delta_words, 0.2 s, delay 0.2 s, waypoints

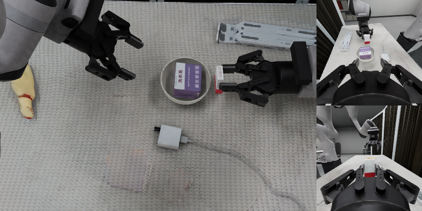R 154 749 379, -100 1 0, 0 2 100, 33. L -53 705 401, 77 62 -16, -20 0 -98, 70. Camera 859, 0 92 38, 100 0 0

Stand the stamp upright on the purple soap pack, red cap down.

R left 62 up 20 away 25 tipnear 1 cw 1 tipleft 6 close 32 L right 0 tipaway 0 close 1
